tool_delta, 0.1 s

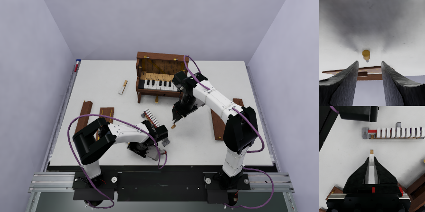R 91 817 411, -12 99 -10, -58 1 82, 9. L -131 946 333, -30 95 12, -39 -1 -92, 34. Camera 971, 1 86 51, 100 -1 0

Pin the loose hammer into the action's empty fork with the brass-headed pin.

R500500500500500500491 L506494509502501499501
